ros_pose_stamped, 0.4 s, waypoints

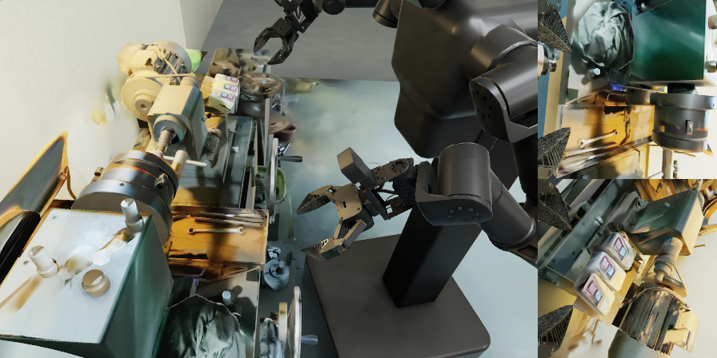R 317 -525 224, 73 22 -64, 35 -93 7, 95. L 371 222 196, 79 -14 -60, -16 -99 2, 95. Camera 516 666 790, -15 -71 -68, -98 19 2
right_pose: {position: {x: 0.3174, y: -0.5246, z: 0.2242}, orientation: {x: -0.889, y: -0.177, z: -0.420, w: 0.041}}
right_gripper: {position: 0.0946}
left_pose: {position: {x: 0.3705, y: 0.2221, z: 0.1960}, orientation: {x: 0.891, y: -0.068, z: 0.446, w: 0.043}}
left_gripper: {position: 0.0946}

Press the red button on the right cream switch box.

right_pose: {position: {x: 0.3703, y: -0.5399, z: 0.1997}, orientation: {x: -0.910, y: -0.126, z: -0.394, w: 0.040}}
